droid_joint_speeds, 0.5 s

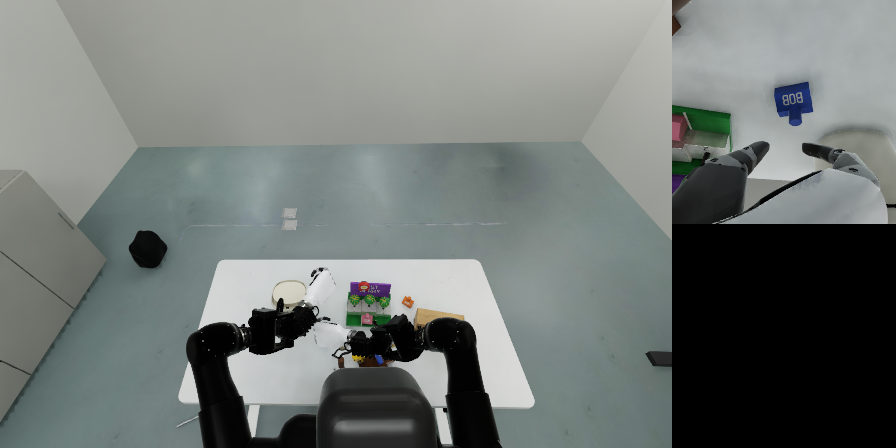R joints 97 -1 -33 81 -133 -6 -15, 425 75 37, 50 6 -87, -14 99 -1, 29, tips -25 134 201, -32 180 214, -39 127 163, -60 130 156, -81 134 150. L joints -96 26 29 -88 122 -5 34, 546 99 164, 61 20 -77, 49 -85 17, 23, tips 29 116 189, 30 175 200, 37 127 148, 58 132 141, 79 136 135. Camera -72 22 1126, 69 1 -73, -2 -100 -3

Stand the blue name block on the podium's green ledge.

[-0.06, 0.07, -0.02, -0.08, -0.05, -0.05, -0.01, 0.63, 0.000, 0.000, 0.000, 0.000, 0.000, 0.000, 0.000, 0.000, 0.000, 0.000, 0.000, 0.000, 0.000, 0.000, 0.000, 0.00, 0.00, 0.00, 0.00, 0.00, 0.00, 0.00, 0.70, 0.000, 0.000, 0.000, 0.000, 0.000, 0.000, 0.000, 0.000, 0.000, 0.000, 0.000, 0.000, 0.000, 0.000, 0.000]
